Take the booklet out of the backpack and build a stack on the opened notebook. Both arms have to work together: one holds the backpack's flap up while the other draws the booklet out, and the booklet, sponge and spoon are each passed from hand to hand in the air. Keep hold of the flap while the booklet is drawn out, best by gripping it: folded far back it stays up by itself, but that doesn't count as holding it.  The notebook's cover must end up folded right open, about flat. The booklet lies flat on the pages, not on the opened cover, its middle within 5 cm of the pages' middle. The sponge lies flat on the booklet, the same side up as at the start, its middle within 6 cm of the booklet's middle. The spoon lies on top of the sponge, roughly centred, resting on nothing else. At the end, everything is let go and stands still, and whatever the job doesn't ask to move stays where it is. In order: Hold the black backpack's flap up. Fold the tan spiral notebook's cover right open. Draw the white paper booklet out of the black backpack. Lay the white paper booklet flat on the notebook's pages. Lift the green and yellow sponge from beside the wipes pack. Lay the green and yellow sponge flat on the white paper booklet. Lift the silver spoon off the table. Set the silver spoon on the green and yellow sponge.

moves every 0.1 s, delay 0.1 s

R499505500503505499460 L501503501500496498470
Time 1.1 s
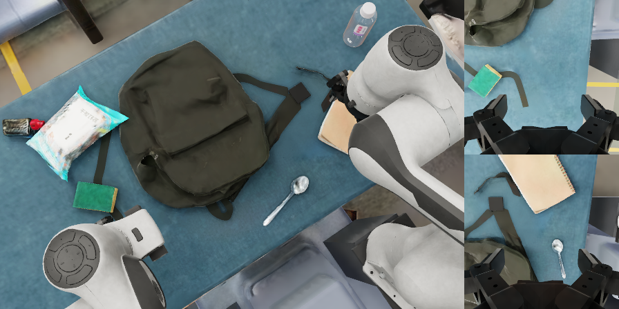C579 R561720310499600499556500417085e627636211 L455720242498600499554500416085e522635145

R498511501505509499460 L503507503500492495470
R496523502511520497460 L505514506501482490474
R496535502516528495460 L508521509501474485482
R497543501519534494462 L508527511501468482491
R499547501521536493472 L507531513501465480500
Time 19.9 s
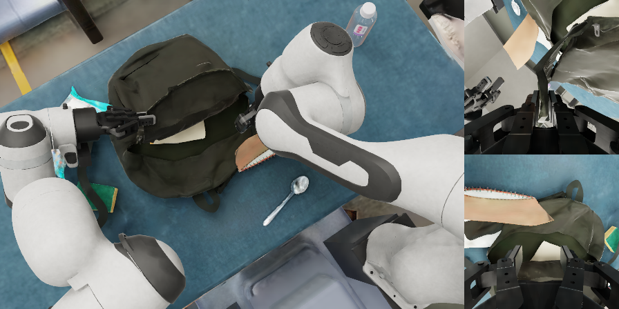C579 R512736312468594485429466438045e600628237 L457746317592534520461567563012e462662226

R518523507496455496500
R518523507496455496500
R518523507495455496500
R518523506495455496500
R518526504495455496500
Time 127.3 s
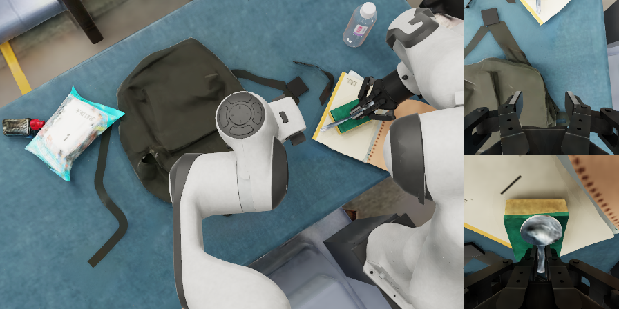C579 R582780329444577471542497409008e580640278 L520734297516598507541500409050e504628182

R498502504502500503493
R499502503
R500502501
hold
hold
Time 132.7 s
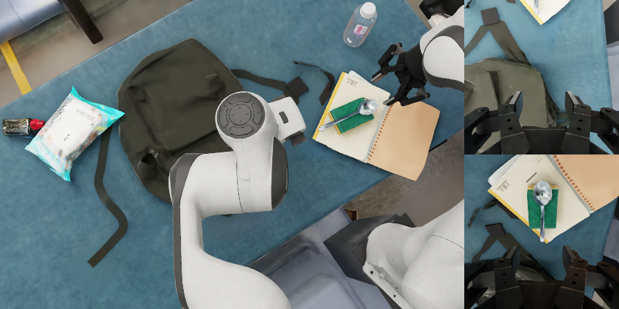C579 R588745333463591484541500409050e634632239 L520734297516598507541499409050e504628182

hold
hold
hold
hold
hold
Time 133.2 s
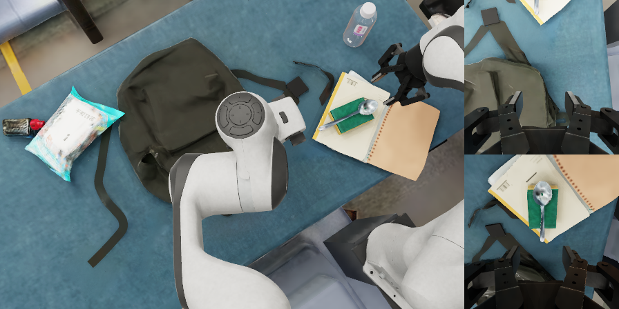C579 R588745333463591484541500409050e634632239 L520734297516598507541499409050e504628182

done
